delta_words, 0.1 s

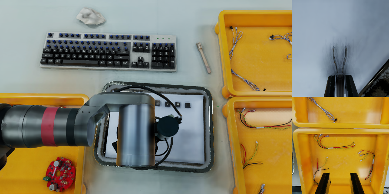R 398 413 73, 0 99 13, 100 -1 2, 30. L -18 585 42, 0 100 0, 39 0 -92, 13. Camera 604, -1 96 29, 100 1 0

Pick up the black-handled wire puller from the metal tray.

R left 4 away 2 tipaway 1 ccw 1 L up 7 tipaway 0 close 13
